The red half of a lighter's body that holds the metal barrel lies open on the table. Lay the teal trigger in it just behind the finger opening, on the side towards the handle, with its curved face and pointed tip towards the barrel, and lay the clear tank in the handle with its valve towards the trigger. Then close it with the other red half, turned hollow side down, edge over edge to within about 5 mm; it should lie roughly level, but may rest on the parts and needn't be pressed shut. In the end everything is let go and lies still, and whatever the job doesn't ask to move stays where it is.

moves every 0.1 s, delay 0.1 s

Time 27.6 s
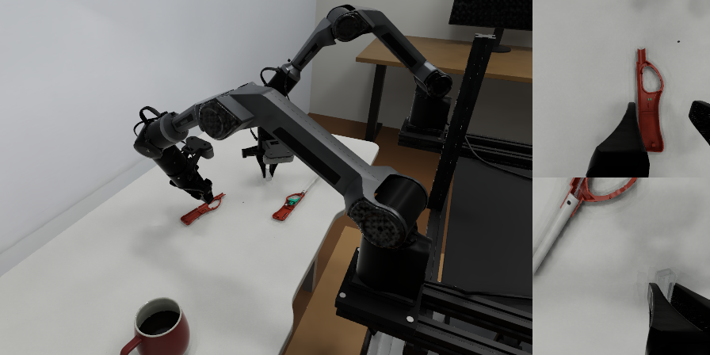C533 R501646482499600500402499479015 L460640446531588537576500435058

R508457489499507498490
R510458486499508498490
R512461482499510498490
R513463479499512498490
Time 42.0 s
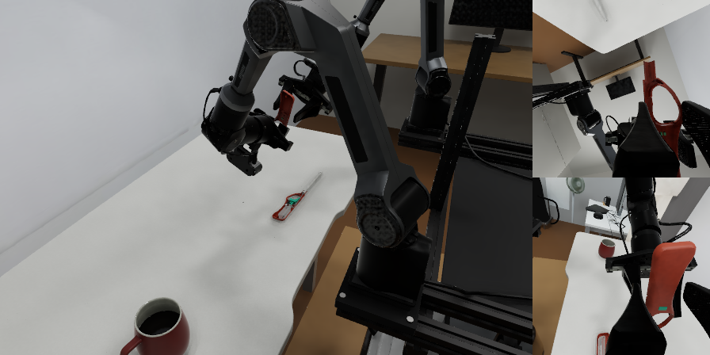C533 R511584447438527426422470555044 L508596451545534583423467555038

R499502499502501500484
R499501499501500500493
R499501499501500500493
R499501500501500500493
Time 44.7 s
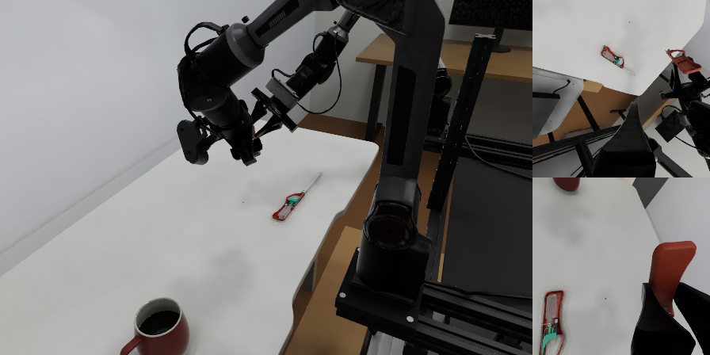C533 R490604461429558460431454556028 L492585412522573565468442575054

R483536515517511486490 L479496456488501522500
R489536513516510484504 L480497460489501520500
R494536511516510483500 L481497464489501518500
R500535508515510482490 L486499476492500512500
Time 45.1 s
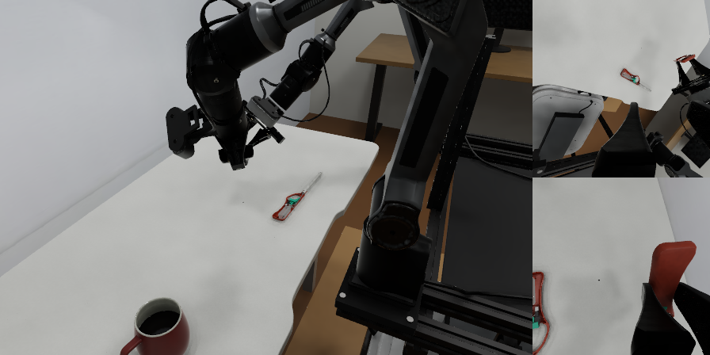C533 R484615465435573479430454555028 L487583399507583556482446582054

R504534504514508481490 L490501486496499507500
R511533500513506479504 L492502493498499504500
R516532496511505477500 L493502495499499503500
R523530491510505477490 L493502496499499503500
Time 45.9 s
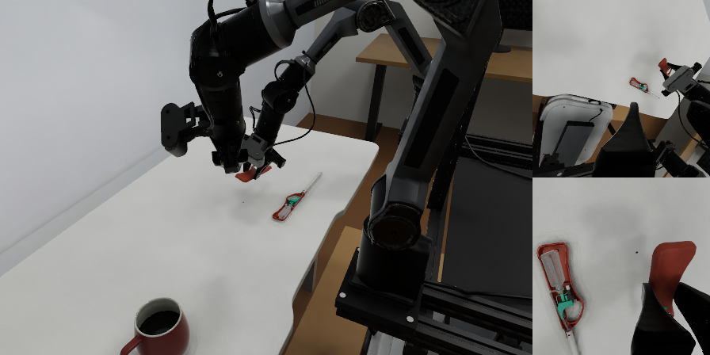C533 R491635461473596506419474553028 L485583395501586552487449585054

R534515482504500478490
R528510487503500483504
R524507490502499486500
R521505492502499489490
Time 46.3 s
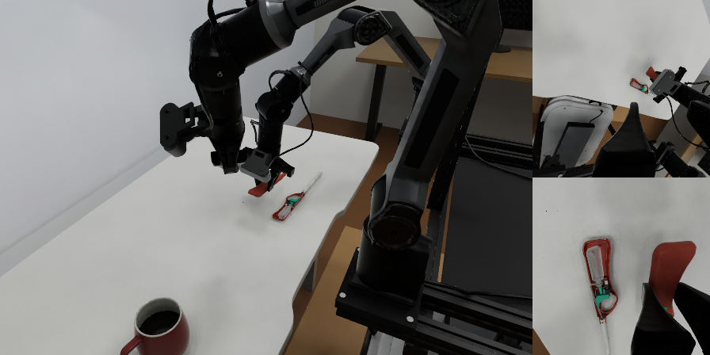C533 R500639455493599510415489552028 L484583395500586552487449585054

R519504492502499490490
R517503493502499491504
R515502495502499493500
R513502497501499494490
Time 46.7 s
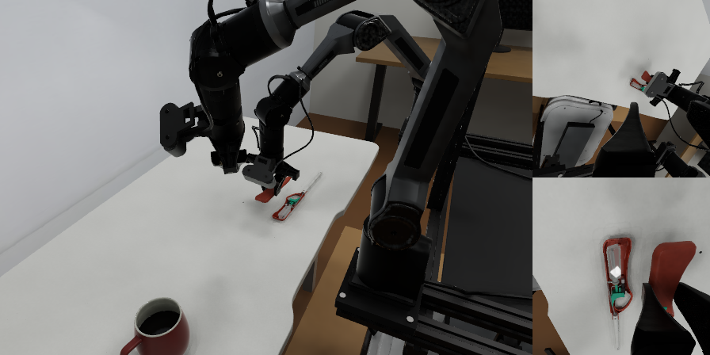C533 R504641452501599511414495551028 L484583395500586552487449585054

R512502498501500495490
R512503498502500496504
R513503497502500496500
R511502498502500496490
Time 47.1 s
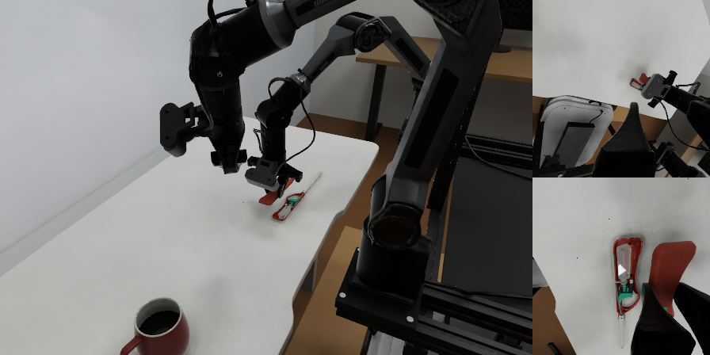C533 R506642451503599511413498550028 L484583395500586552487449585054

R510502501502500496490
R509501503502501497504
R507500503501501497500
R506500503501501498490
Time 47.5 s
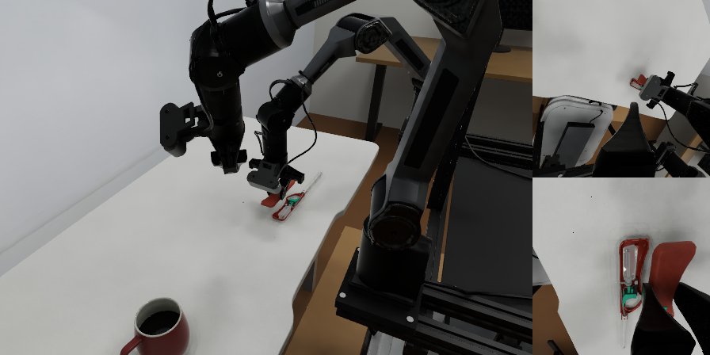C533 R507642450504599511413498549028 L484583395500586552487449585054

R506500503
R506500502501501498504
R505499502
R503499502501500499490
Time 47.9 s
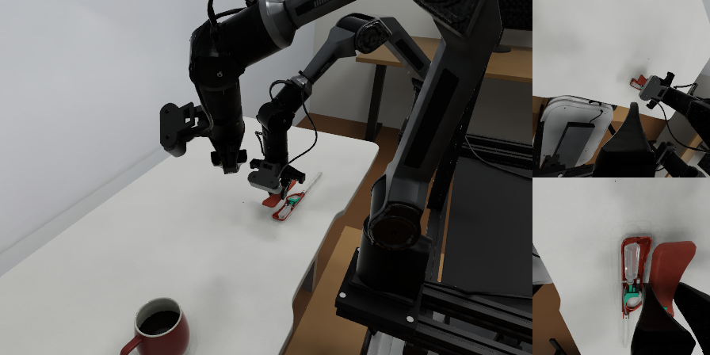C533 R508643450506599512413499549028 L484583395500586552487449585054

hold
R500499500500500500504
hold
R499499499500500500490
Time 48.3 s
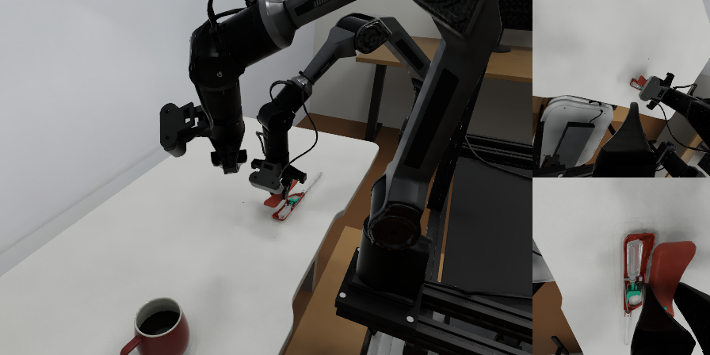C533 R509643451507599512413500550028 L484583395500586552487449585054

hold
R499499499500500500504
R498499499
R498499499500500501490
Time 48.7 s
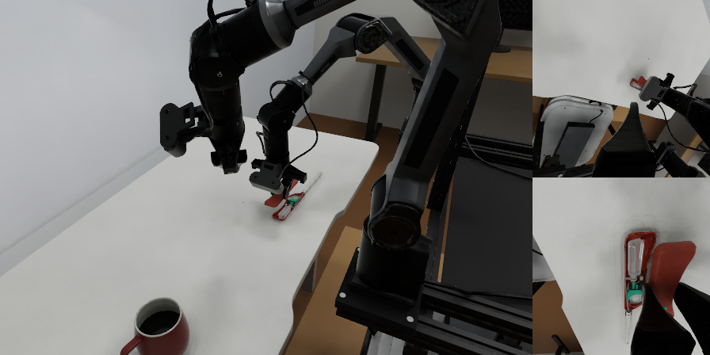C533 R509643451508599513413500550028 L484583395500586552487449585054

R498499499
R498499499499500501504
R498499499
R498499499499500501490
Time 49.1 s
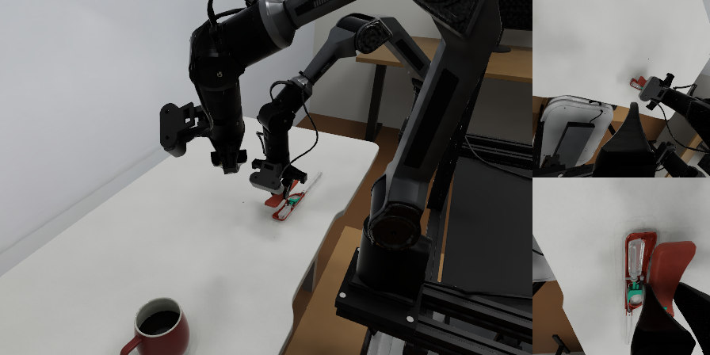C533 R510643451508599513413500550028 L484583395500586552487449585054

R501501498
R503502497499500501504
R509506495
R514511493499499501490
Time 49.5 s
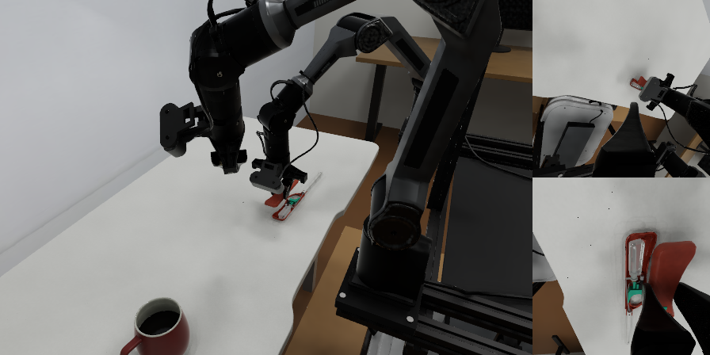C533 R510643451507599513413500550028 L484583395500586552487449585054

R514514493
R511515494499500501504
R506513497499501500500
R505513499499501500490
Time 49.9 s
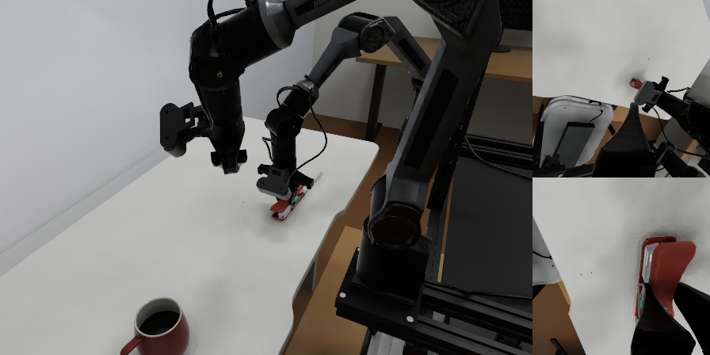C533 R513645448506599511413499549028 L484583395500586552487449585054

R505511500
R505510501500501499504
R506509502
R506508502500501498490
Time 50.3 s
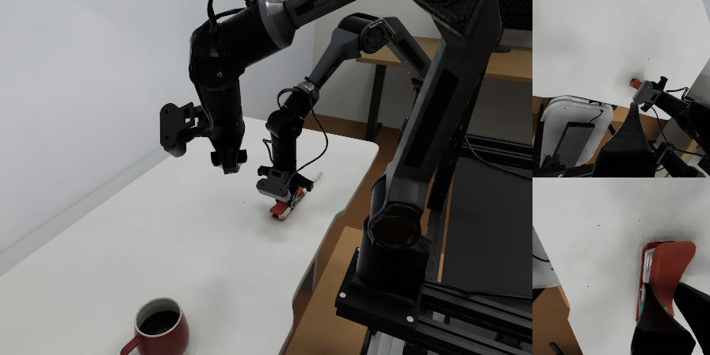C533 R513646448504599510413499550028 L484583395500586552487449585054

R506508502
R506508502500500498504
R505506502
R503504502501500499490
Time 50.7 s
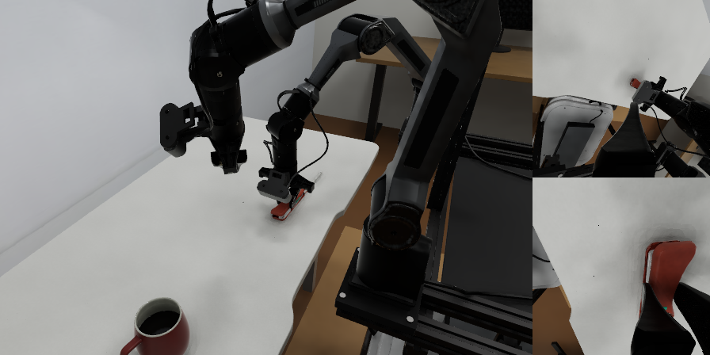C533 R514648448506599510414500550028 L484583395500586552487449585054

R501502501500500500514
R500500500500500500510
R500500500500500500505
hold
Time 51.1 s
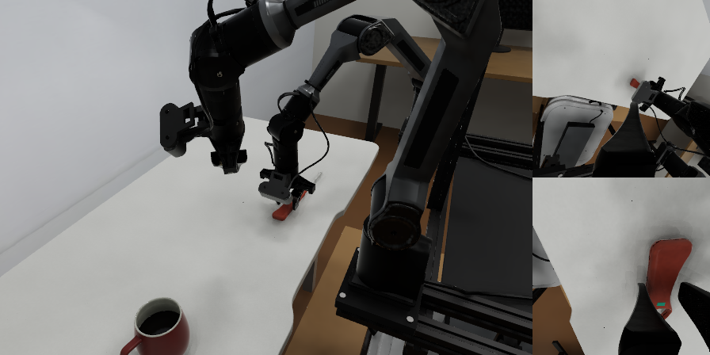C533 R514649448506599510414500550039 L484583395500586552487449585054

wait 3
R500495500
R500491500
R500481502501499499523
R499472504501499499523
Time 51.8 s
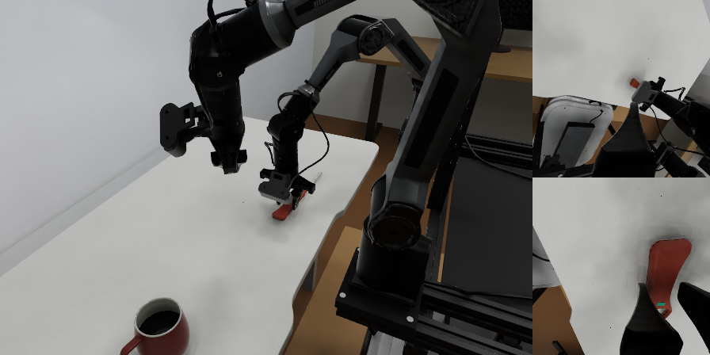C533 R514648448506599510414500550043 L484583395500586552487449585054

R501464510502499499511
R502461513
R504465516502499499500
R504470518503499498500
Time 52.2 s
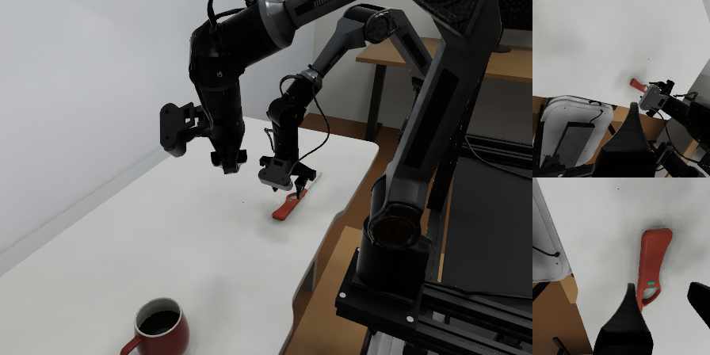C533 R514638449506599511413500550060 L484583395500586552487449585054

R503480514502499498500
R502488510
R501494506
R501495505
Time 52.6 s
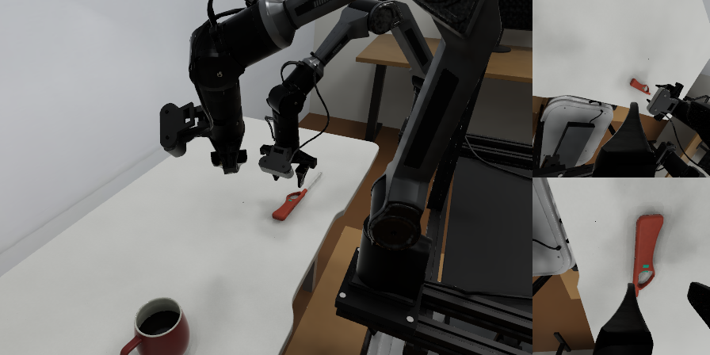C533 R515633452507599512413501549060 L484583395500586552487449585054

R501495505
R501495505
R500496504
R499498502
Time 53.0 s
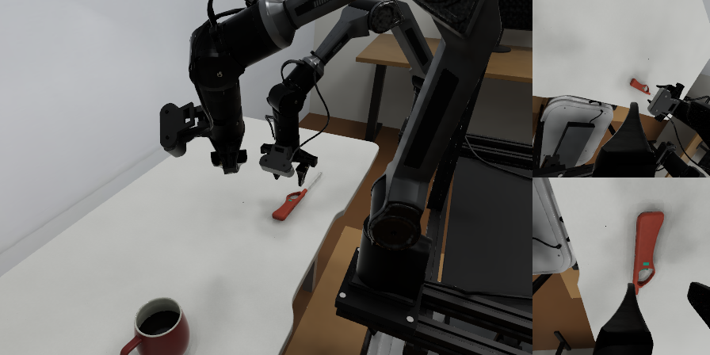C533 R515632453508599512413501549060 L484583395500586552487449585054

hold
hold
hold
hold
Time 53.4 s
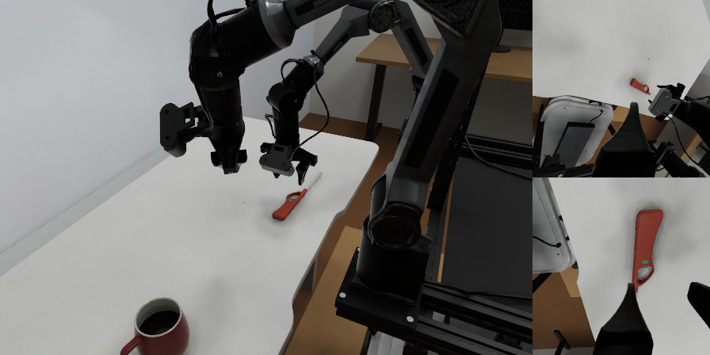C533 R515632453508599513413501549060 L484583395500586552487449585054

hold
hold
hold
hold
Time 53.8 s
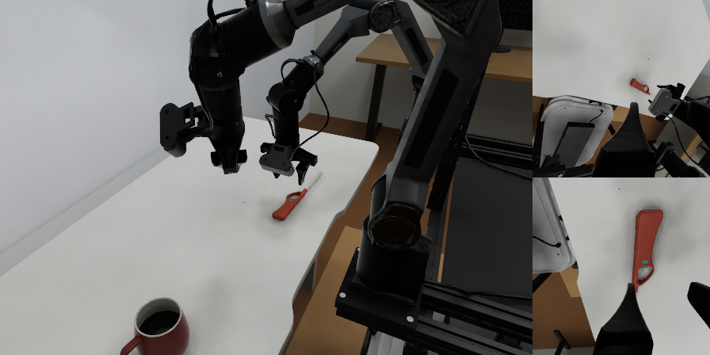C533 R515632453508599513413501549060 L484583395500586552487449585054

hold
hold
hold
hold
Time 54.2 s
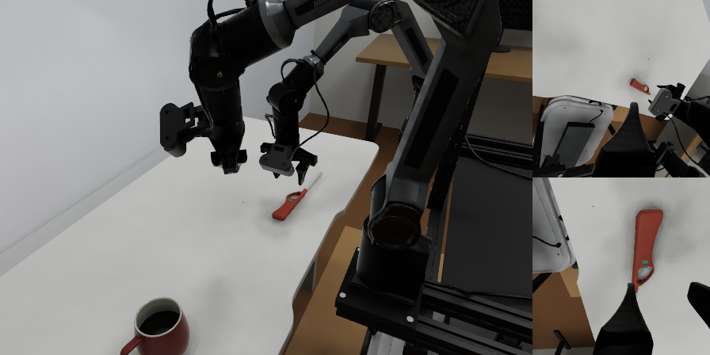C533 R515632453508599513413501549060 L484583395500586552487449585054

hold
hold
hold
hold
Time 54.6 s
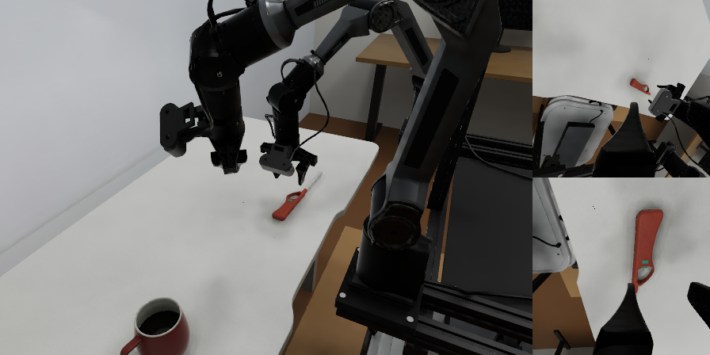C533 R515632453508599513413501549060 L484583395500586552487449585054

done
